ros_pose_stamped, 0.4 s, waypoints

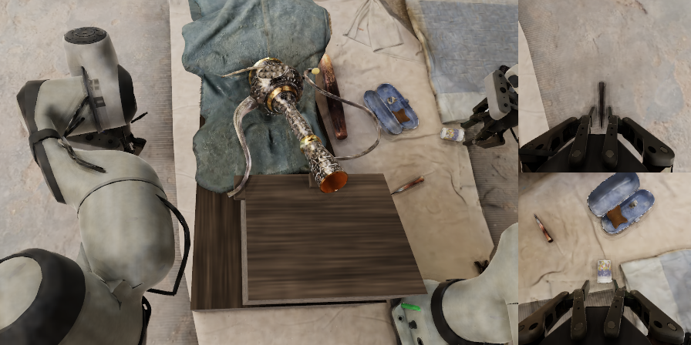R 447 -666 39, 2 27 -96, 98 -17 -3, 52. L 378 245 19, -24 6 -97, 23 97 0, 30. Camera -1 -2 885, 37 -10 -92, -4 -100 9
right_pose: {position: {x: 0.4468, y: -0.6657, z: 0.0394}, orientation: {x: -0.761, y: -0.635, z: -0.093, w: 0.097}}
right_gripper: {position: 0.0522}
left_pose: {position: {x: 0.3783, y: 0.2449, z: 0.0193}, orientation: {x: -0.114, y: -0.986, z: -0.017, w: 0.123}}
left_gripper: {position: 0.0299}

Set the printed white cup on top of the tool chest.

right_pose: {position: {x: 0.4553, y: -0.6595, z: 0.0225}, orientation: {x: -0.759, y: -0.634, z: -0.111, w: 0.092}}
right_gripper: {position: 0.0520}
left_pose: {position: {x: 0.3784, y: 0.2450, z: 0.0193}, orientation: {x: -0.114, y: -0.986, z: -0.017, w: 0.123}}
left_gripper: {position: 0.0296}
